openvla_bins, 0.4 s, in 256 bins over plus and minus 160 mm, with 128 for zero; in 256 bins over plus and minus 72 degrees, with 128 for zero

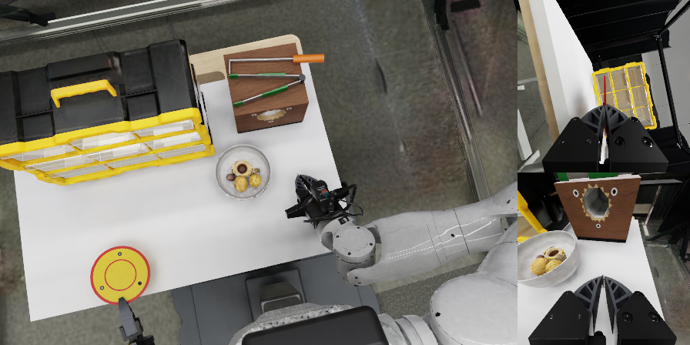R 104 24 992, -33 -57 75, 93 -35 14, 4. L -304 291 929, -39 -91 14, 19 -23 -95, 3. Camera 1025, 0 -20 -98

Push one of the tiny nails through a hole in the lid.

107 101 127 122 99 150 0 115 77 76 119 95 177 0
